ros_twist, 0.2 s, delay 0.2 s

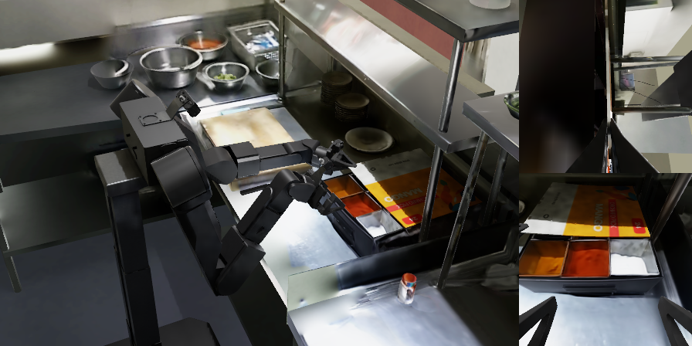R 567 -189 201, 85 -1 -52, -1 -100 0, 99. L 778 25 120, 62 -78 -7, 0 -9 100, 2. Base. Camera -209 -1383 1248, 34 75 -56, 91 -41 0

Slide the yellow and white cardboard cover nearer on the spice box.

right_twist: {linear: {x: 0.000, y: 0.000, z: 0.000}, angular: {x: 0.00, y: 0.00, z: 0.00}}
right_gripper: {position: 0.099}
left_twist: {linear: {x: 0.001, y: 0.000, z: 0.002}, angular: {x: 0.00, y: 0.00, z: 0.00}}
left_gripper: {position: 0.000}
cmd_vel: {linear: {x: 0.000, y: 0.000}, angular: {z: 0.00}}
